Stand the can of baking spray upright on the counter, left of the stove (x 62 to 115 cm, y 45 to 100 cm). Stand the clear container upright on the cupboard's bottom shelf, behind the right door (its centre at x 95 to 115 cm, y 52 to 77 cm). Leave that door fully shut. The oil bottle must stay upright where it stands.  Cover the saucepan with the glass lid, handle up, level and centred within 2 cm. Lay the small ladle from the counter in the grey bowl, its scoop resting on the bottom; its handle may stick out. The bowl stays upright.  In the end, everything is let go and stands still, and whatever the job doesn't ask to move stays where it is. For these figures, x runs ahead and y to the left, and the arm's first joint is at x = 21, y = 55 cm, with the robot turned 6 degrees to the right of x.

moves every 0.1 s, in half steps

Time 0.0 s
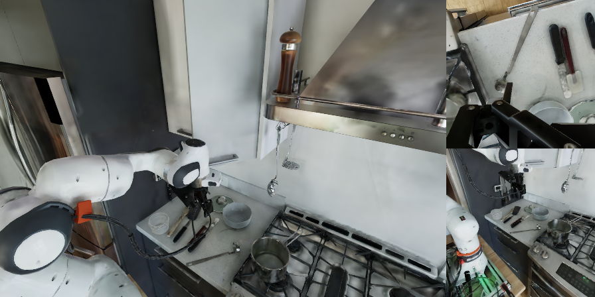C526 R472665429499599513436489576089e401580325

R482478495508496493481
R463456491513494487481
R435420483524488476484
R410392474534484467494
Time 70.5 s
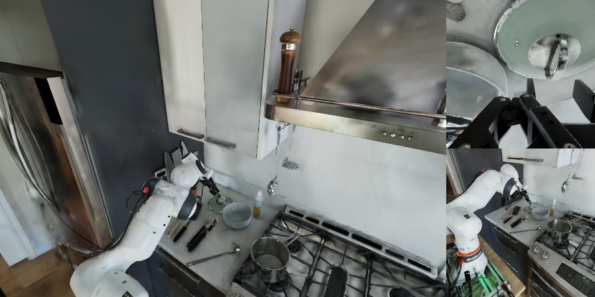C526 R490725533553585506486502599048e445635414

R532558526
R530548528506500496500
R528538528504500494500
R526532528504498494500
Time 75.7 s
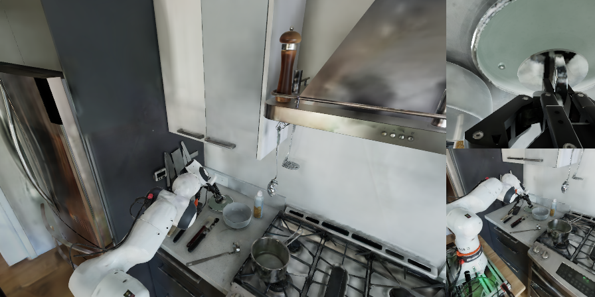C526 R494734539554583509485499599014e444648418

R461366511498506500490
R467350486496506500490
R495378452494506500490
R516414421492506501490
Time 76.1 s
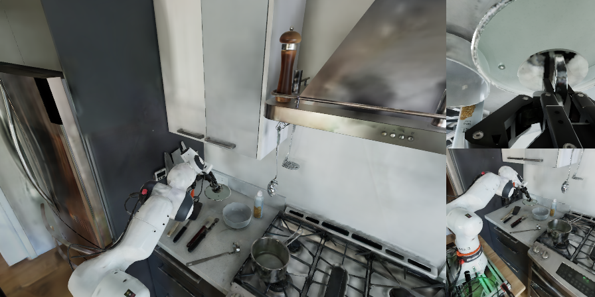C526 R490715541555583510487497599014e442638416

R533448397490506501490
R529472406492506501490
R527480408494504502490
R524480410
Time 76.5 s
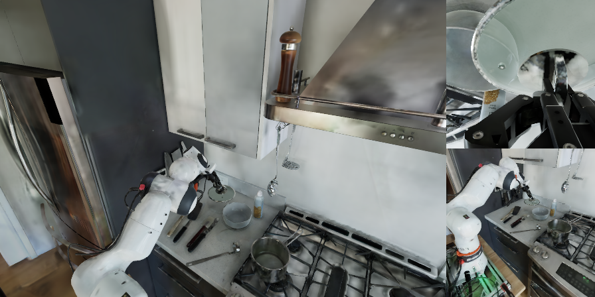C526 R496710530556583506490500600014e446626410

R525476406
R520476422
R522472420498502502490
R522470418500504502490
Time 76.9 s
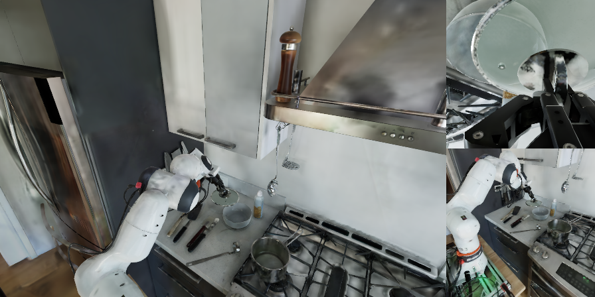C526 R502708517556583504491501600014e450614402

R526466414
R519470430
R523468428
R525466426500502502490
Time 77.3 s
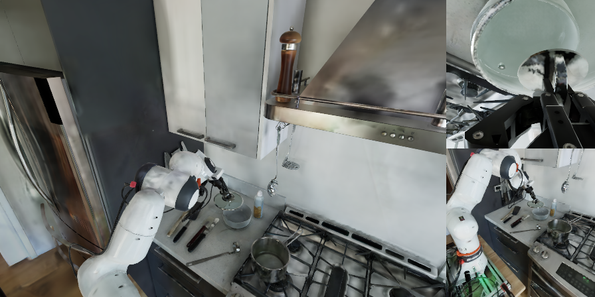C526 R507706507556583503493501600014e451607395

R528464422
R523466436502502502490
R525464436
R527462434502502502490
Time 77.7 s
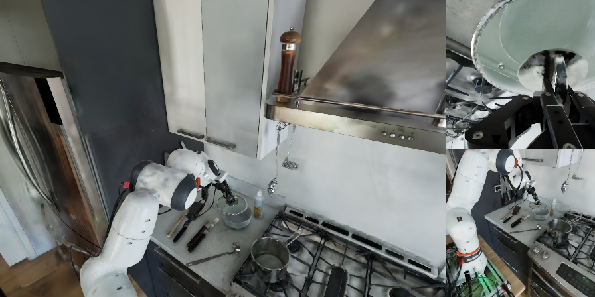C526 R512703495555583502495501600014e451600387

R533460427
R528462442
R530460440500500500490
R532460438
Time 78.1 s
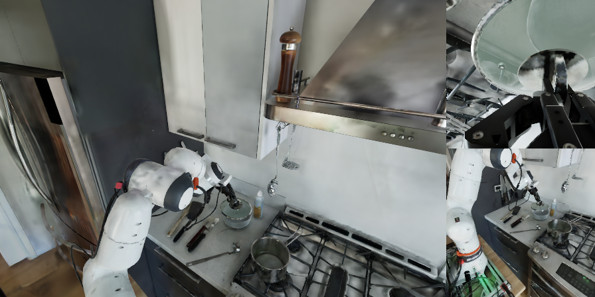C526 R517701485555584501498500600014e449595381

R537458431
R532460446
R534458443500498500490
R534456441
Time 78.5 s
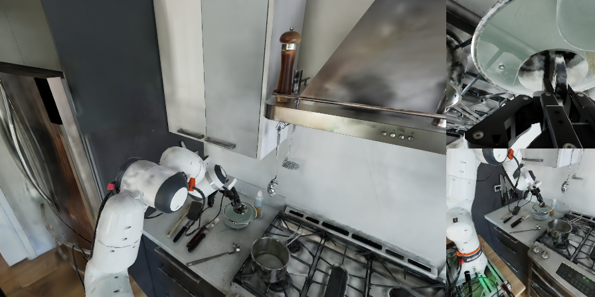C526 R523698472555584500500500600014e447590374

R537454435
R532458450
R534456447500496500490
R536456445
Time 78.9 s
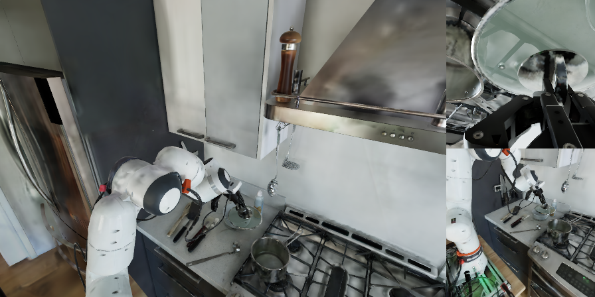C526 R527696463555584499501501600014e444587369

R542456439500498500490
R537458453
R536460449
R538462447
